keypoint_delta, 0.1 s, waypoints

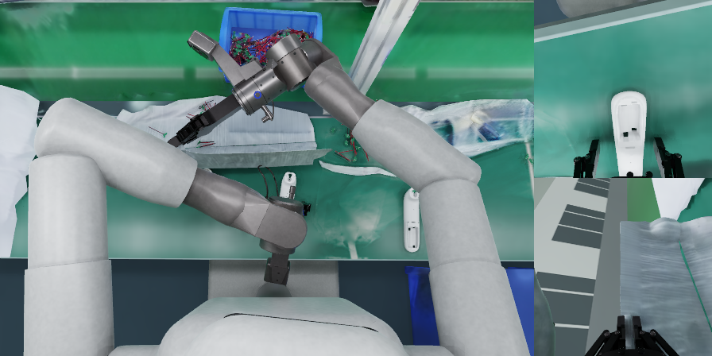R -172 620 199, -83 12 -55, -1 97 23, 9. L 42 839 122, 5 96 28, -99 0 17, 64. Camera 854, -1 98 21, 100 1 0

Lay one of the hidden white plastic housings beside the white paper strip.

R500500500499508502500492498 L500500500554500491446500509
